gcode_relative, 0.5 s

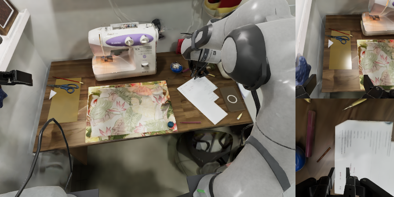R 587 -366 74, 5 1 -100, -85 -53 -4, 24. L 352 354 392, 48 -2 -88, -2 -100 1, 88. Camera -18 6 817, 54 -9 -84, -13 -99 3

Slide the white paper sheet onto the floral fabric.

T1 G91 G1 X9.4 Y7.2 Z0.3 A-0.2 B0.2 C-0.6 S24.0
